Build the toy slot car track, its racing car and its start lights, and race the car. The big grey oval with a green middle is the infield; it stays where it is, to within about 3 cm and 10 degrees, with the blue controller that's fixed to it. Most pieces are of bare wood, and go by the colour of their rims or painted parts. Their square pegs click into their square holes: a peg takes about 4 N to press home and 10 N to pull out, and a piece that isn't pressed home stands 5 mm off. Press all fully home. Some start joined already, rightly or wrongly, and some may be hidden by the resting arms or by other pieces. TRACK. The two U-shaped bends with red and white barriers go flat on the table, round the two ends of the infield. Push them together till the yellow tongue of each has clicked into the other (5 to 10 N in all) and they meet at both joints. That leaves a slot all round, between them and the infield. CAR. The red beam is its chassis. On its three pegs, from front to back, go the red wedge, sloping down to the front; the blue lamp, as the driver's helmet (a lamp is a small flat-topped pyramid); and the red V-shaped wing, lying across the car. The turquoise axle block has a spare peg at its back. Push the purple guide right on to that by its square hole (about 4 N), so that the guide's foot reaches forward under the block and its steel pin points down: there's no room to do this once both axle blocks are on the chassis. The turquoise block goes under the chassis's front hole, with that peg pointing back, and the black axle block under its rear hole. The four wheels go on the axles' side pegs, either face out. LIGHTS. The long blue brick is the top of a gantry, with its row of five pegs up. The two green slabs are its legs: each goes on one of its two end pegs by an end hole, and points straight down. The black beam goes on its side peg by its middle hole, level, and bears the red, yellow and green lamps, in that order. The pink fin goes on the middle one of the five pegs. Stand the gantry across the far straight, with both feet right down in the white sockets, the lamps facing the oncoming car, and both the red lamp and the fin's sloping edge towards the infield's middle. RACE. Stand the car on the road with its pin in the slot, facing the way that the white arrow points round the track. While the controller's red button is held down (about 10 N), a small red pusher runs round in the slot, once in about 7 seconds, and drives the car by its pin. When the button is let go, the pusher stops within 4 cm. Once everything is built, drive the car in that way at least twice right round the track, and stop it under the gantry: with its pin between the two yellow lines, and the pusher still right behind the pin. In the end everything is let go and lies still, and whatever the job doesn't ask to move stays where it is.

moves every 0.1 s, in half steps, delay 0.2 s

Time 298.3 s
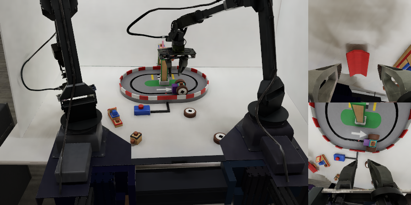C533 R521640524496600507598503520030 L433665479527587459418499443065

hold
hold
hold
hold
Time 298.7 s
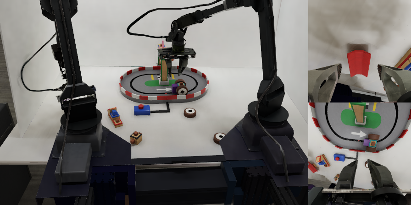C533 R521640524496600507598503520030 L433666478527587459418498443065

L503512492
L505526488
L507530486
L511528489
L509516493
L506508498
